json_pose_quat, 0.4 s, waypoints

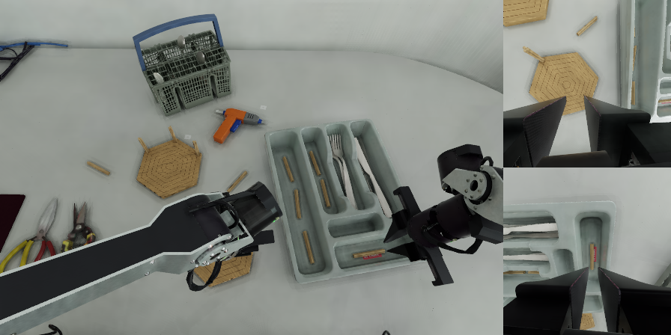R 236 -302 85, -4 22 -97, -98 -18 0, 16. L 228 14 91, 19 -5 -98, 14 -99 7, 26. Camera 104 -37 634, 48 1 -88, 2 -100 0
{"right": {"position": [0.236, -0.302, 0.085], "rotation": [0.071, -0.763, 0.637, 0.087], "gripper": 0.016}, "left": {"position": [0.228, 0.014, 0.091], "rotation": [0.030, 0.993, 0.071, 0.094], "gripper": 0.026}}

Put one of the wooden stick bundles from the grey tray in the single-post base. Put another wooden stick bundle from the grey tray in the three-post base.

{"right": {"gripper": 0.015}, "left": {"position": [0.247, -0.158, 0.084], "rotation": [0.032, 0.995, 0.095, 0.016], "gripper": 0.018}}
